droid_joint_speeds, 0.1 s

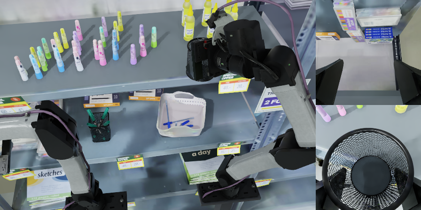R joints 51 59 111 -75 25 13, 169 -126 460, 85 38 -36, 39 -92 -5, 85. L joints 90 92 89 -87 28 -89, 112 506 232, 46 0 -89, 2 100 1, 87. Camera -493 76 997, 69 -8 -72, -11 -99 0

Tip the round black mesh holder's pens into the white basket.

[-1.15, 0.14, -0.11, 0.33, -0.04, -0.23, 0.49, 0.00, 0.00, 0.00, 0.00, 0.00, 0.00, 0.00]
